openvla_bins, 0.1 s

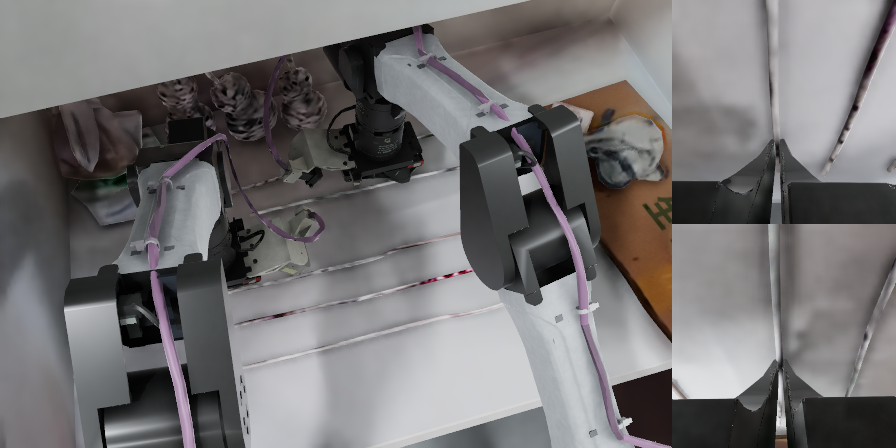R 86 -64 886, 0 50 87, -27 -83 48, 3. L -176 89 802, -1 52 85, 25 83 -50, 3. Camera 750, 0 -51 -86

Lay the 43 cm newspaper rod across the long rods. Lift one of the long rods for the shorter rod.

138 130 127 127 130 132 0 128 128 128 128 128 128 0
